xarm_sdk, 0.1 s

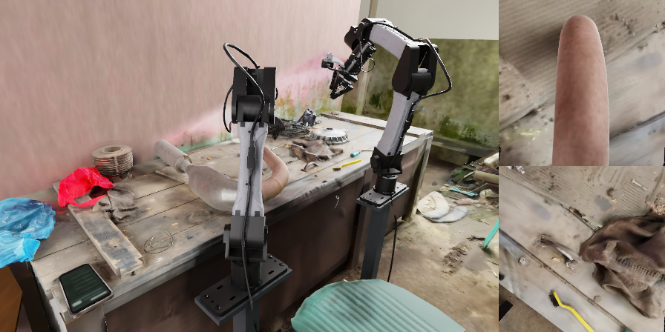R 272 -371 312, 50 18 -85, 59 -79 18, 94. L 351 -84 163, 34 -36 -87, -36 -90 24, 93. Camera -410 685 519, 68 -63 -38, -68 -73 0
right.set_servo_cartesian([271.8, -370.9, 312.0, 168.2, -30.1, 42.9])
right.set_gripper_position(846)
left.set_servo_cartesian([350.6, -84.4, 162.7, 164.6, -25.9, -14.6])
left.set_gripper_position(842)

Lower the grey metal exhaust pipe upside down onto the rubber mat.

right.set_servo_cartesian([271.7, -370.8, 312.1, 168.3, -30.0, 42.9])
right.set_gripper_position(850)
left.set_servo_cartesian([343.6, -75.4, 178.6, 164.7, -26.2, -14.6])
left.set_gripper_position(847)
